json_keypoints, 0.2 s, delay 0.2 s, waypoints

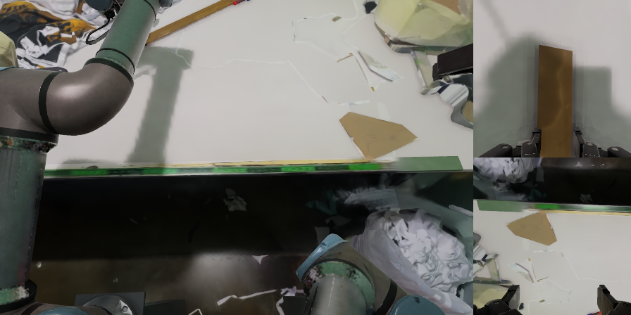R 371 -352 436, 49 0 -87, -2 100 -2, 88. L 895 317 18, -1 1 -100, 83 56 0, 39. Camera 76 10 778, 42 -3 -91, -3 -100 1
{"right": {"points": [313.2, -351.7, 541.3, 372.5, -406.1, 437.2, 370.5, -298.5, 435.6]}, "left": {"points": [896.1, 316.0, 137.8, 919.8, 333.0, 17.8, 871.1, 300.4, 17.9]}}

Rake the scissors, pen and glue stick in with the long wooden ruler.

{"left": {"points": [899.3, 316.3, 137.4, 908.0, 321.0, 17.4, 889.7, 313.1, 17.4]}}
